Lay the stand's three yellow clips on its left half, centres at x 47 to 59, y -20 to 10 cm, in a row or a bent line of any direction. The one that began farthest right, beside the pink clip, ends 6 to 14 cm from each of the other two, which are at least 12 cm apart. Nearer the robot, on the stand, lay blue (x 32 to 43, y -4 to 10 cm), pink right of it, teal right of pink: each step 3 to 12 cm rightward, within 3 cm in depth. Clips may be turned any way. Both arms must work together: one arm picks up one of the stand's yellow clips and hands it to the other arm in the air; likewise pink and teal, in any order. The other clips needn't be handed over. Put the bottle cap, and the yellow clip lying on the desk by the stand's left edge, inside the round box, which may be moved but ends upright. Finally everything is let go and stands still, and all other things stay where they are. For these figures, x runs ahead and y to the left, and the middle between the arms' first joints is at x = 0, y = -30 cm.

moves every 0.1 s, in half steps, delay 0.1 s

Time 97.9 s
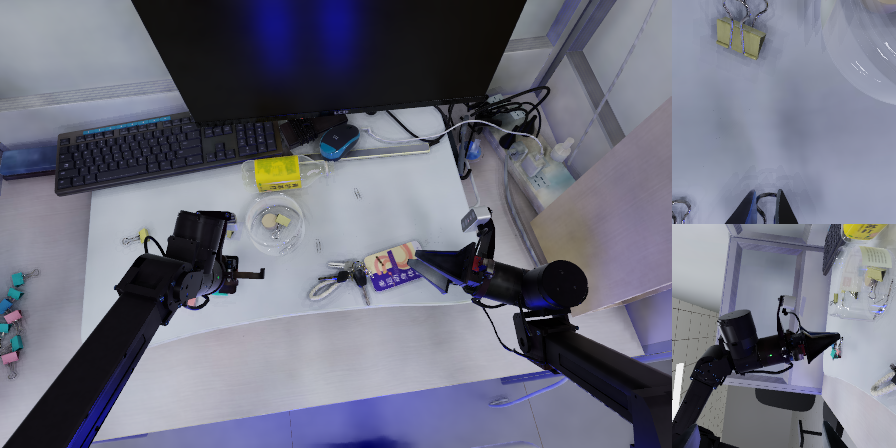C566 R525651309403495525498599514059 L448683312502594535600499498011

R500496498 L498528498496500501514
R500496498 L497520493494500501514
L497514491493500503510
L497512491493500503500
L495512491494500501500
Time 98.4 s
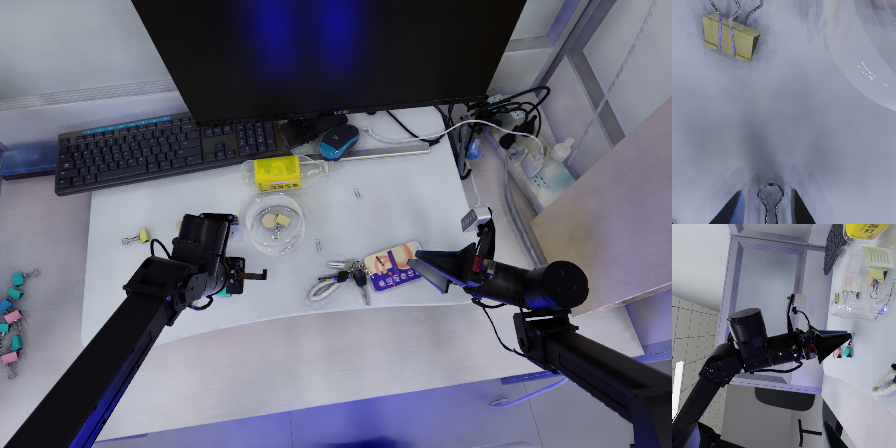C566 R525651309403494525498599515059 L448685313502594535600499498024

L496512489494500501500
L498512490493500503500
L496494485493500503500
L497476483494500501500
L482456475496498501535
L470444469498496502535
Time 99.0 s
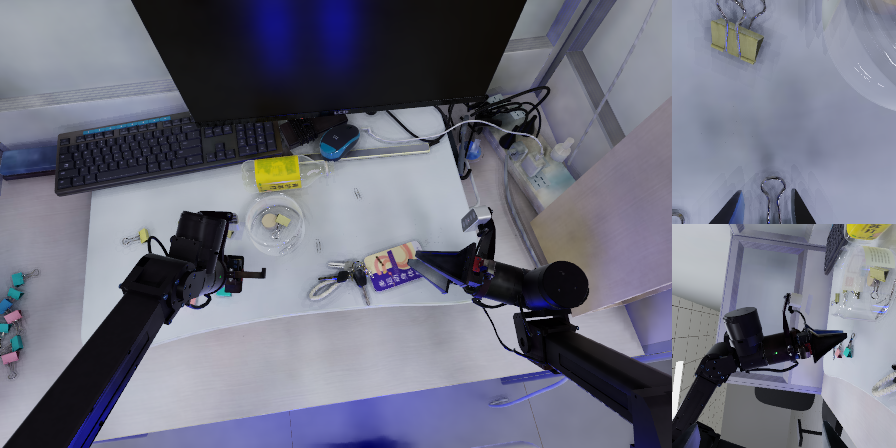C566 R525651309403494525498599515059 L447680312502593536600499498037

L470458469497496504522
L459470467497496504505
L445474461498494502500
L436472458500492502500
L460488468
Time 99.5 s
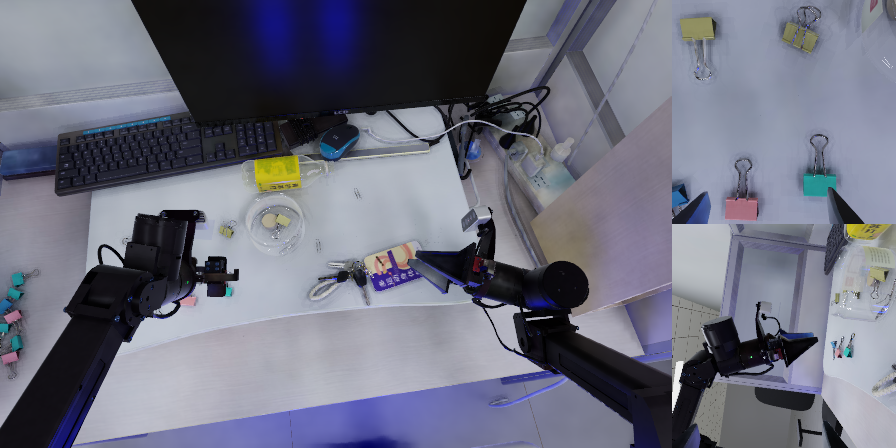C566 R525651309403494525498599515059 L438669307499592540600499503059

L463494466498498502500
L450494460498496502500
L436482458502494500500
L458492469
L462498468498498500500
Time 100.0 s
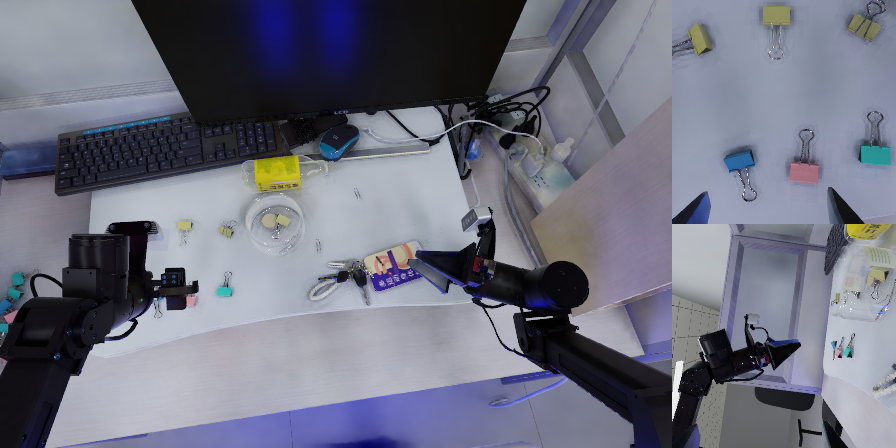C566 R525651309403494525498599515059 L424663301496589545600500510059

L451500462498496500500
L439494460500494500500
L462498472
L473504476496500499500
L474508474496500497500
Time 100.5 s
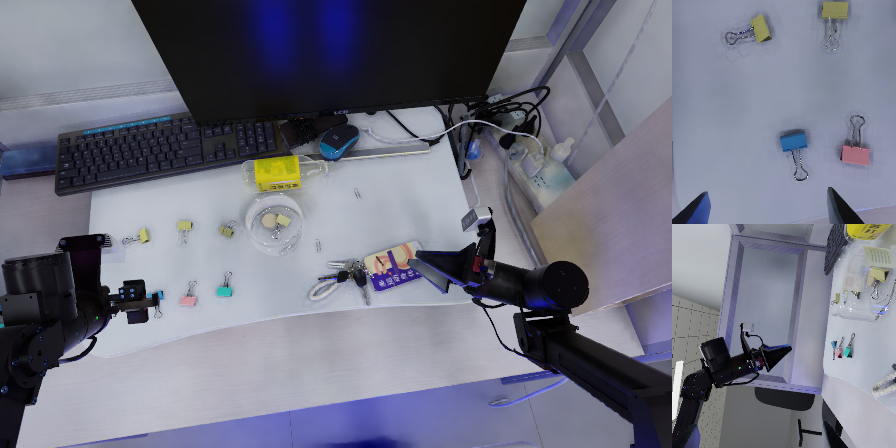C566 R525651309403494525498599515059 L414660295494588548599500513059

L472508473498498498500
L477508478
L484508483496500497500
L492508487
L494510487496500499500
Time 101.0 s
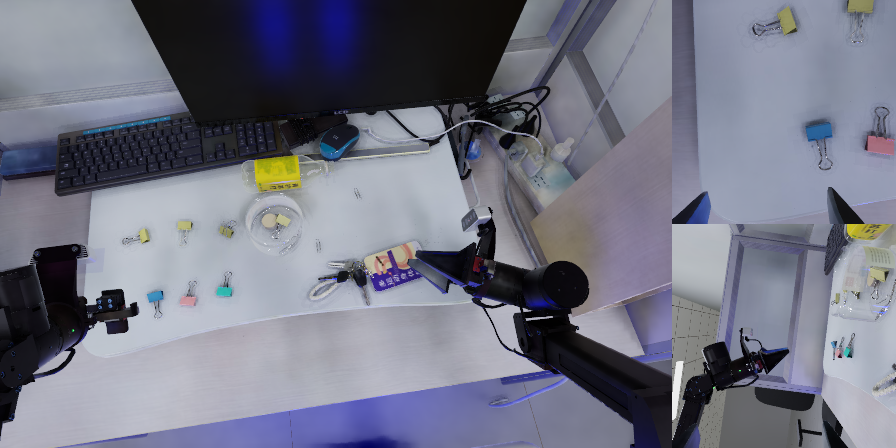C566 R525651309403494525498599515059 L408659292493587549599500515059

L492512487
L490510486496500497500
L490510486
L494510489498500498500
L497510491
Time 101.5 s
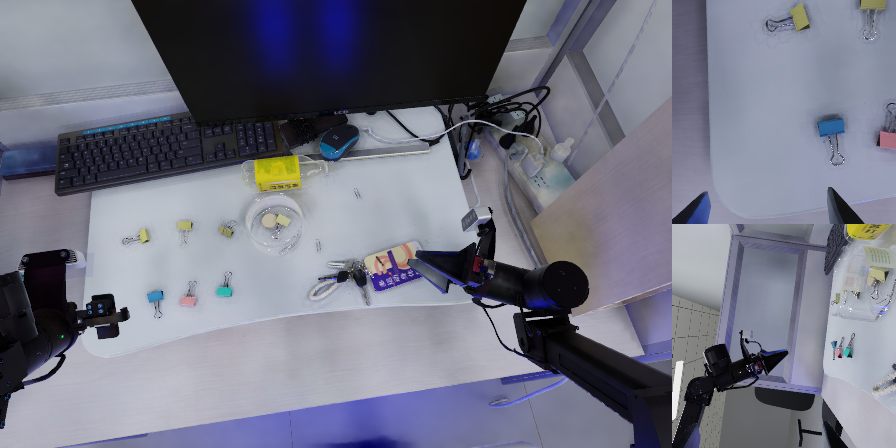C566 R525651309403494525498599515059 L405659290492586550599500516059

L501510494
L503510494
L505510495494502497500
L505510495494502497500
L505512495
L505512495494502497500
L505512495494502497500
L505512495494502497500
L505512495494500497500
L505512495494500497500
L503510494
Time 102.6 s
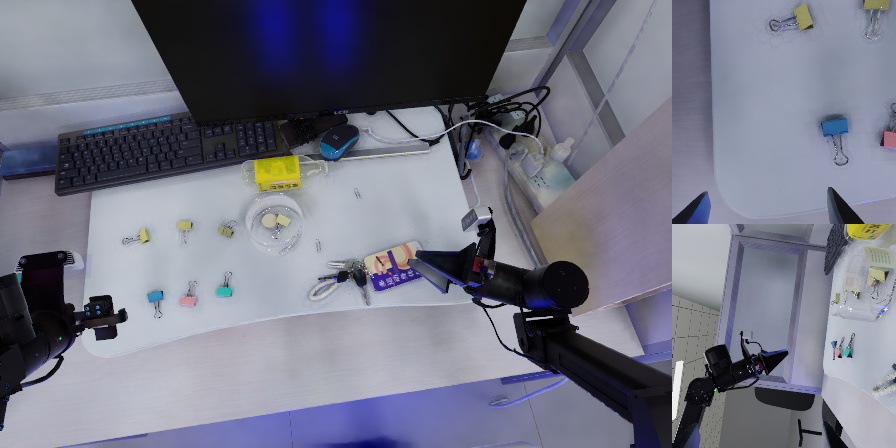C566 R525651309403494525498599515059 L405659290492586550599500516059

L503508494
L503508494
L503508494
L501508494
L501508494
L503506496
L503506496
L503506496
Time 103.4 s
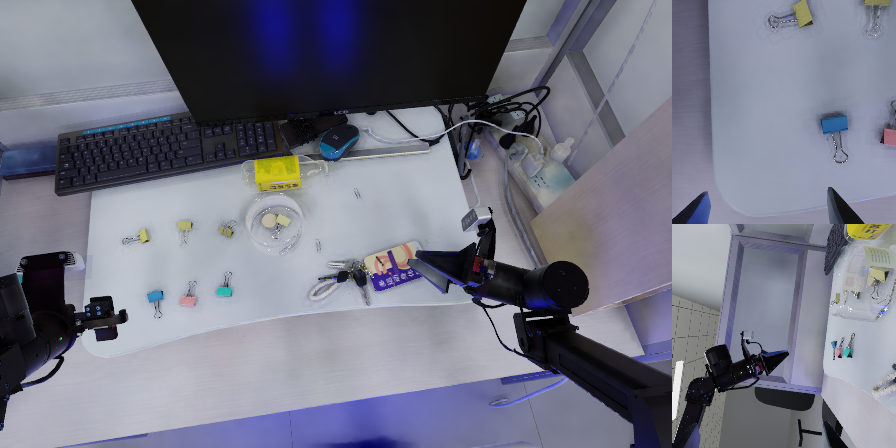C566 R525651309403494525498599515059 L405659290492587549599500516059

L503506496
L503506496
L503506496
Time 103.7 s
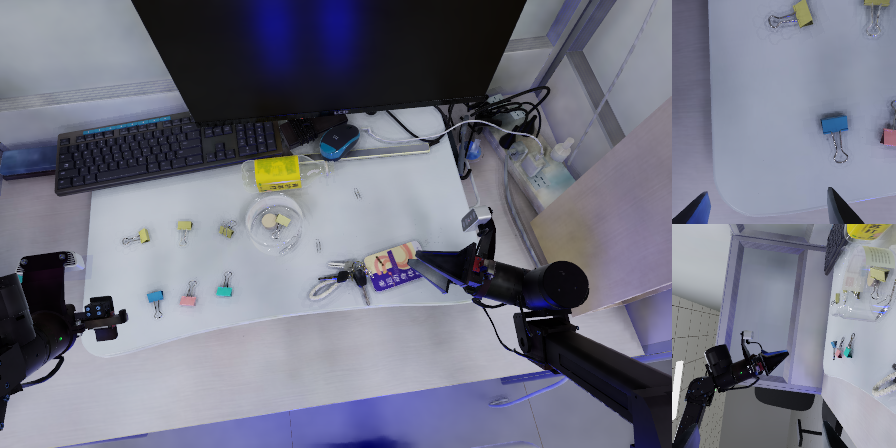C566 R525651309403494525498599515059 L405659290492587549599500516059

done
